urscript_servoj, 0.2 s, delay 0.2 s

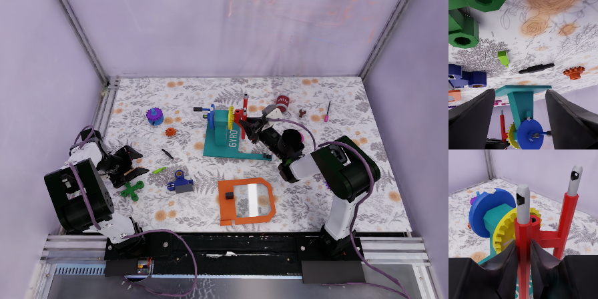R joints 28 105 35 77 -14 2, 389 -36 181, 71 68 15, 69 -72 0, 14. L joints 20 88 47 -45 23 -93, 277 328 66, 28 -31 -91, 88 46 11, 56. Camera -194 15 965, 51 2 -86, 1 -100 -1
servoj([0.4958, 1.8404, 0.6165, 1.3445, -0.2463, 0.0304]) # right
rq_move(212) # right
servoj([0.3467, 1.5293, 0.8254, -0.7842, 0.4064, -1.6201]) # left
rq_move(87) # left

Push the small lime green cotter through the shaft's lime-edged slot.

rq_move(255) # right
servoj([0.3647, 1.5124, 0.8248, -0.8870, 0.3906, -1.6519]) # left
rq_move(86) # left
